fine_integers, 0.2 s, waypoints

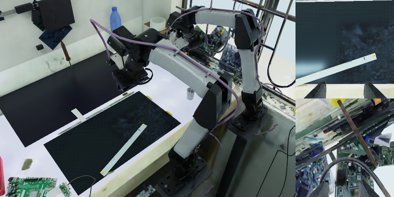R 400 -271 198, 20 -63 -75, 87 -23 43, 27. L 271 262 295, 45 1 -89, 0 -100 -1, 33. Camera -308 659 870, 56 -49 -67, -66 -75 0
40021,-27116,19787,20292,13554,-2486,2703,27115,26189,29502,-30482,104,-7300,3345

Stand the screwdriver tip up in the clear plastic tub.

38460,-26900,21692,22725,11684,-330,2800,27121,26185,29482,-30477,118,-7303,3418
